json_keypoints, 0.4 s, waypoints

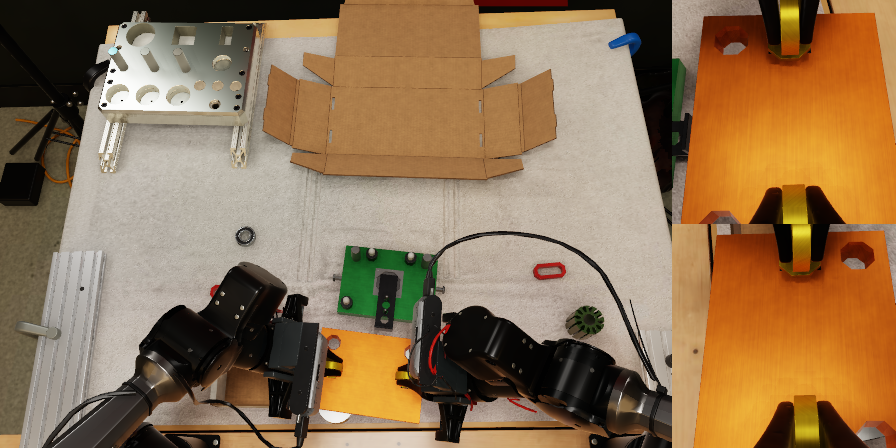R 104 -10 102, 8 64 -76, 99 -12 0, 9. L 118 89 103, -9 -65 -76, -99 12 1, 9. Camera 11 33 853, 37 6 -93, 0 -100 -7
{"right": {"points": [94.5, -86.7, 193.3, 90.2, -7.8, 101.9, 118.8, -11.3, 102.0]}, "left": {"points": [128.8, 166.4, 194.0, 103.9, 90.6, 103.2, 132.7, 87.1, 102.9]}}

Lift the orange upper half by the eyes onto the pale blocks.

{"right": {"points": [93.9, -86.8, 166.3, 92.5, -8.4, 74.9, 112.4, -10.8, 74.7]}, "left": {"points": [127.1, 165.8, 168.5, 106.2, 91.2, 76.3, 126.1, 88.7, 76.1]}}
